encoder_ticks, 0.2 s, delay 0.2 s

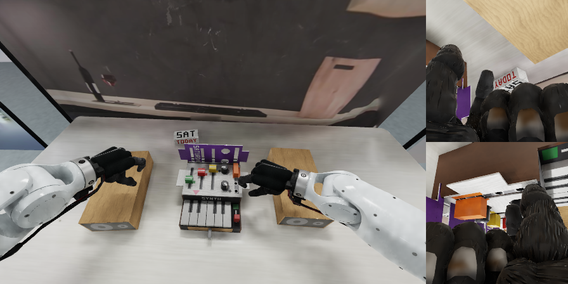R joints -69 -40 43 -90 -50 -31 -8, 419 -112 110, -24 58 -78, -82 -55 -16, 13, tips 0 -129 180, -6 -160 180, -4 -125 121, 9 -128 111, 20 -126 100. L joints 86 -33 -67 -110 47 -4 -23, 447 229 147, -3 -42 -91, 100 -8 1, 32, tips 0 119 187, -4 168 185, 1 124 124, 13 124 111, 23 124 101. Camera 162 -14 613, 67 1 -74, 1 -100 -1
1259,1597,2542,1020,1478,1701,1956,13,0,-129,180,-6,-160,180,-4,-125,121,9,-128,111,20,-126,100,3024,1678,1286,797,2588,2002,1792,32,0,119,187,-4,168,185,1,124,124,13,124,111,23,124,101

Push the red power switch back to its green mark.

1278,1623,2481,925,1261,1655,1941,11,0,-129,180,-6,-160,180,-4,-125,121,9,-128,111,20,-126,100,3024,1678,1286,797,2588,2002,1792,35,0,120,187,-4,168,185,1,124,124,13,124,111,23,124,101
